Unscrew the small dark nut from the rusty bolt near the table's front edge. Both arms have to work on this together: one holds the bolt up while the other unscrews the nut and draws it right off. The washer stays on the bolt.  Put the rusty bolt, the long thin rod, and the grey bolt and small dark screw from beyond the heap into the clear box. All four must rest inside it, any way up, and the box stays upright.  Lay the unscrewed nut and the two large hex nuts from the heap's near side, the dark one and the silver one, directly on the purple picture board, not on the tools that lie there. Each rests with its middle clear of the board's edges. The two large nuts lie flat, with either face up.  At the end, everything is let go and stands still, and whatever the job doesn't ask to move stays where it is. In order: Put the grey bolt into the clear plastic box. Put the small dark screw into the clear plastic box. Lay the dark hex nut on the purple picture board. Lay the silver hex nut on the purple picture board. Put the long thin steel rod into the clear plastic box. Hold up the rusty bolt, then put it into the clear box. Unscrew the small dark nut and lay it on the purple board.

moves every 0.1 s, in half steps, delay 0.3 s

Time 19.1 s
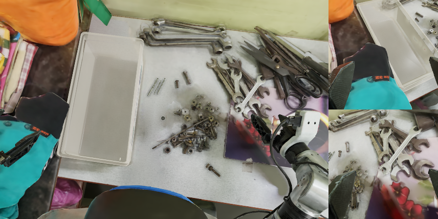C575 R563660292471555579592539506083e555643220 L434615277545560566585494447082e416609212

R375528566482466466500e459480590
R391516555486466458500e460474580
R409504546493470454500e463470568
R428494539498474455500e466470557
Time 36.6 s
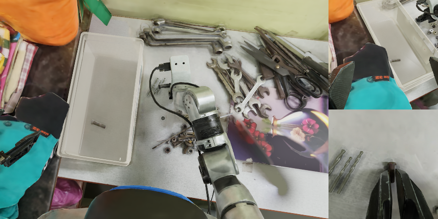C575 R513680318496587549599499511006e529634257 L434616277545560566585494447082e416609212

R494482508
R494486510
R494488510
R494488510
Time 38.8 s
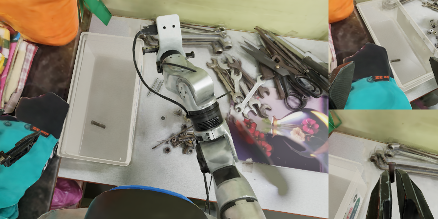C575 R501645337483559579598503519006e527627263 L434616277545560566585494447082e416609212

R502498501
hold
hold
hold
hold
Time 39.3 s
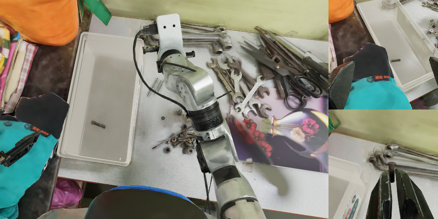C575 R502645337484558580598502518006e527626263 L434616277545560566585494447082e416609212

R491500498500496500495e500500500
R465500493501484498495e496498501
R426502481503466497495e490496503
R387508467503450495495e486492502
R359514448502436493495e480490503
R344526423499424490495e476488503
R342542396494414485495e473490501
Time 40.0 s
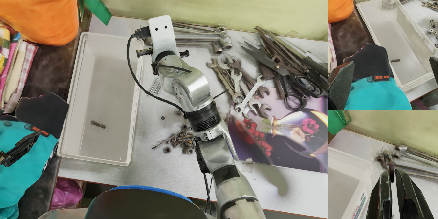C575 R495645336476558578595500530006e527626263 L434616277545560566585494447082e416609212

R356556376491412482495e473490499
R379568363489412476495e473490499
R408578357486414473495e474490497
R438584358481420470495e474490497
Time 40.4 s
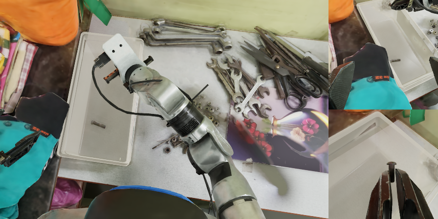C575 R468649323447561559571494570006e523624264 L434616277545560566585494447082e416609212

R467584368481428468495e478492496
R493576386481438470495e482494497
R507564405482450474495e484496496
R511548428484464480495e488498495
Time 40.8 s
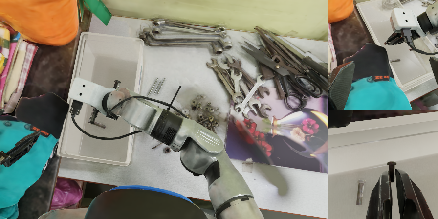C575 R452661299438575523525491596006e518621263 L434616277545560566585494447082e416609212

R507530452488478487495e491500496
R502514477492492494495e495500497
R498502492
R496498495
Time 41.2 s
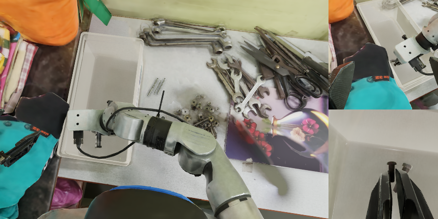C575 R453672284447585499495497600006e516620263 L434616277545560566585494447082e416609212

R496498495495502504495
R495498495495502504495
R495500497495502504495
hold
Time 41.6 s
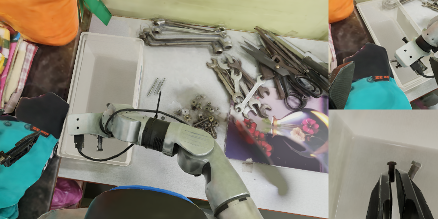C575 R453673282450586497491498600006e515620263 L434616277545560566585494447082e416609212

R495498497
R497498497
hold
hold
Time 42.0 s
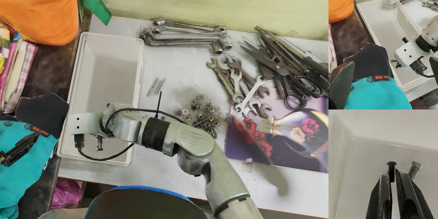C575 R453673282449586496492499600006e515620263 L434616277545560566585494447082e416609212

hold
R500500500500500500519
R500500500500500500519
R500500500500500500513
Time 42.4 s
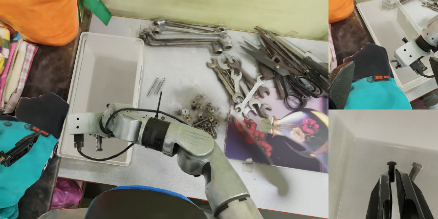C575 R453673282449586496492500600006e515620263 L434616277545560566585494447082e416609212

hold
hold
hold
hold
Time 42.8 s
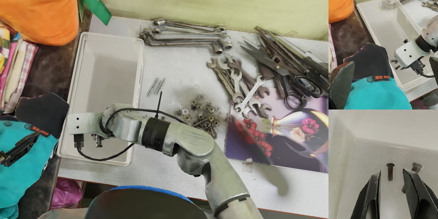C575 R453673282448586496492500600023e515620263 L434616277545560566585494447082e416609212

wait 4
R502494501502496499500e503496503
R509478504504488501500e514482513
R520454505509474502500e528462525
R536436502510462499500e543440534
R550426484509452493500e551420534
R567422465503448489500e555404526
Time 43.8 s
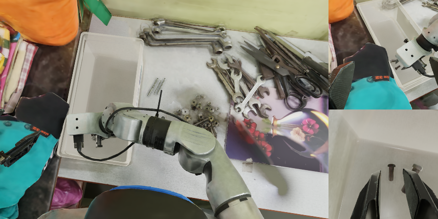C575 R454670282448585495488499599023e517618264 L434616277545560566585494447082e416609212

R586424451498450484500e561394516
R597428438490454480500e561394502
R599434431488460478500e555400489
R591442433486470479500e547414481
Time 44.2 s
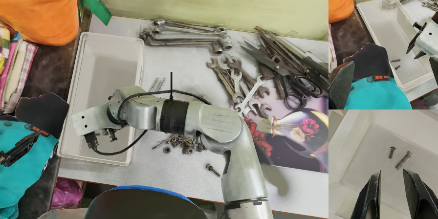C575 R464656281455588487461494592023e526604270 L434616277545560566585494447082e416609212

R574454444485480483500e537432477
R548470462489488491500e522458483
R520486484495496495500e512480490
R506494500
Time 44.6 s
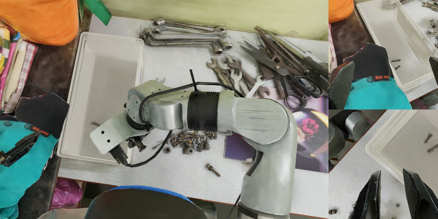C575 R480645270471592473440505580023e535587269 L434616277545560566585494447082e416609212

R500494508
R499494511
R499494511
R499494513
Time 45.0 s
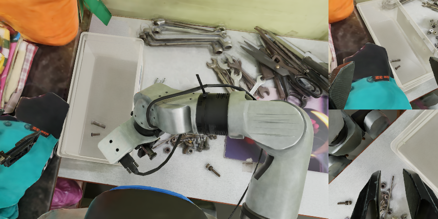C575 R485643265476591467436511576023e537582267 L434616277545560566585494447082e416609212

R499496511
R500498508
R499498504
hold
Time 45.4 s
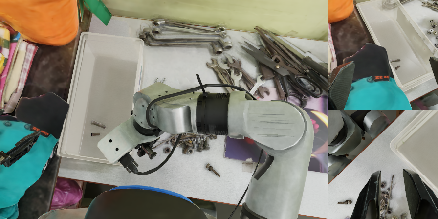C575 R485642266476592468437511577023e537582267 L434616277545560566585494447082e416609212

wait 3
R510516514503504503500e513510501
R535554538508512506500e538532504
R572604551513518509500e565560501
R599638537512516507500e579574493
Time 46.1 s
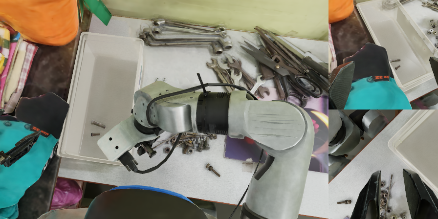C575 R485642267475592469438510578023e538583267 L434616277545560566585494447082e416609212

R603636505510510506500e574570482
R576600483505502503500e551550482
R538550479e524522489
R508516485501494502500
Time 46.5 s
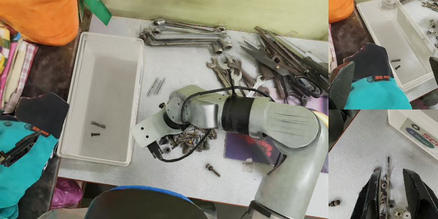C575 R500663275466592478451502587023e549593266 L434616277545560566585494447082e416609212

R501504489
R500502492
R499504490
R499504490
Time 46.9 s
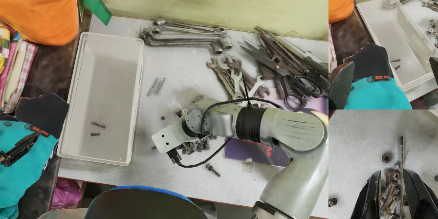C575 R505669273466592480451501587023e554597264 L434616277545560566585494447082e416609212

R498502492
R498502494
R499502496
hold
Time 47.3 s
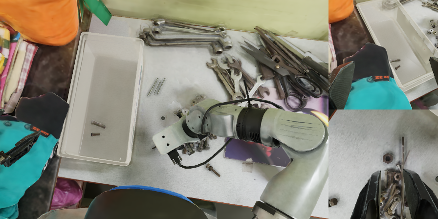C575 R505669273466592480450501587023e554597264 L434616277545560566585494447082e416609212

hold
hold
R495510495
R492522494
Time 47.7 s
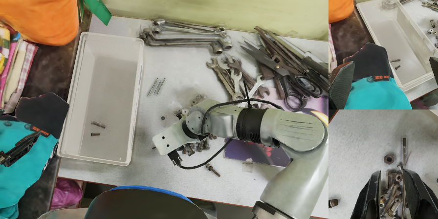C575 R505669272466592479449501586023e554598264 L434616277545560566585494447082e416609212

R492528492502504499500
R495528497501506498500
R496530499
R496532499
R499524504
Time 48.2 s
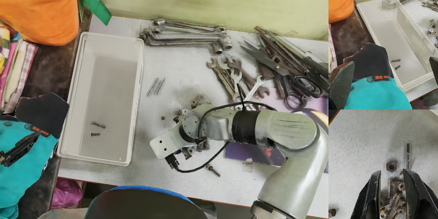C575 R503673271465591479449501586023e553600265 L434616277545560566585494447082e416609212

R502520506
R501518504
R501516502
R499512502
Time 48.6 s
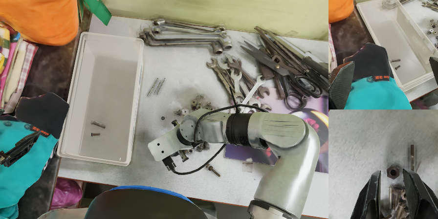C575 R502677270465591479450501587023e551604266 L434616277545560566585494447082e416609212

R501506502
hold
R501500502502500499476
R501500502502500499476
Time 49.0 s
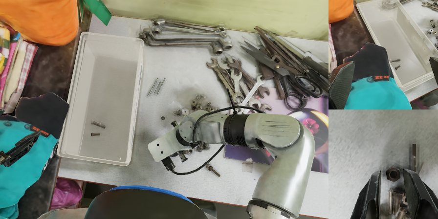C575 R502680270466592479451501587023e550605266 L434616277545560566585494447082e416609212

R502500501500500500485
R502500501500500500485
R502500501500500500485
R502490501
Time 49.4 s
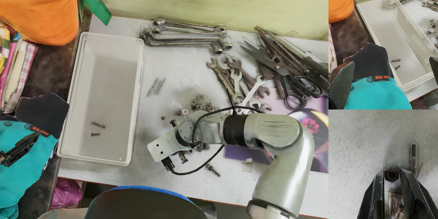C575 R502680270465592480451501587016e550606266 L434616277545560566585494447082e416609212

R502478501
R500468500
R498464499
R496462499
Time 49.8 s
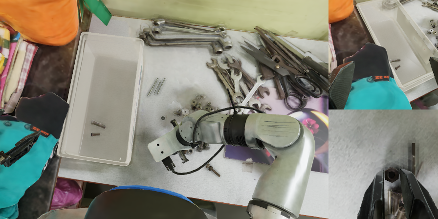C575 R502679270466592480450500587016e551605266 L434616277545560566585494447082e416609212

R495462497
R493462498
R496462499
R496474499
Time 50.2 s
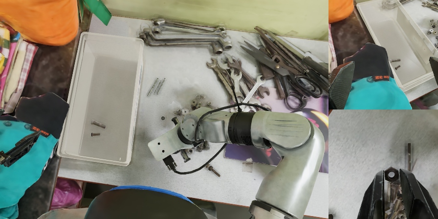C575 R503674270466592480450500587016e552601265 L434616277545560566585494447082e416609212

R496486499
R496494499
R496494501
R497494503
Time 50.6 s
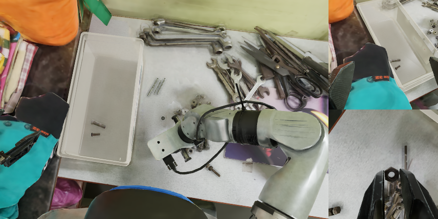C575 R503669270466592480450500587016e553597265 L434616277545560566585494447082e416609212

R497496503
hold
hold
hold
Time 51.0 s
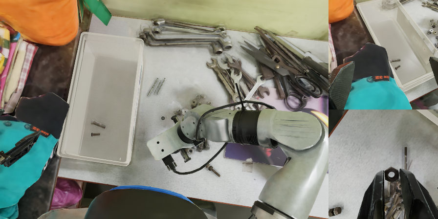C575 R502669270466592480450501587016e553597265 L434616277545560566585494447082e416609212

hold
R499500502499506502490e505502496
R496498509497526511490e522510488
R499496519494552522490e542522474
R511496532490580530490e562532456
R530498541490600530490e572534438
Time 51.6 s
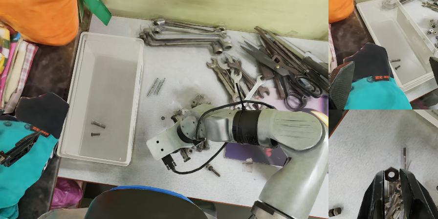C575 R502668270464591480453500588015e554597264 L434616277545560566585494447082e416609212

R563502549490614524490e572530424
R602510544489620513490e568518410
R633516530488620501490e559506405
R651520506487612489490e546494404
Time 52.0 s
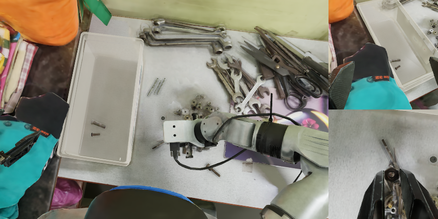C575 R508669277445584500503502600015e564602255 L434616277545560566585494447082e416609212

R652518480486598481490e532482414
R640512465487582477490e519476428
R612506461488562478490e512476445
R568504469491538484490e505484467
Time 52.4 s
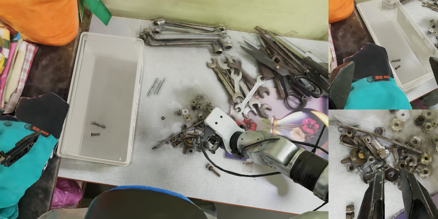C575 R534673280460586531570507571015e575603239 L434616277545560566585494447082e416609212

R529502484496516493490e503492487
R508502492
R504504491
R504504491
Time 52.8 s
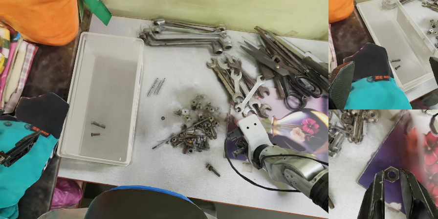C575 R553674274483592536591500542015e577599229 L434616277545560566585494447082e416609212

R504504491
R502504491
R500504494
R500504494
R501504496
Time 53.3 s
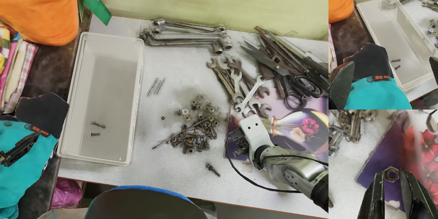C575 R553674274484592536591500541015e577599229 L434616277545560566585494447082e416609212

hold
hold
hold
R502512499
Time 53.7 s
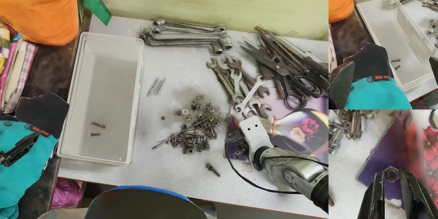C575 R553674273484592536591500541015e577599229 L434616277545560566585494447082e416609212

R500524500
R501522502
R501516504
R503512503
R501512502
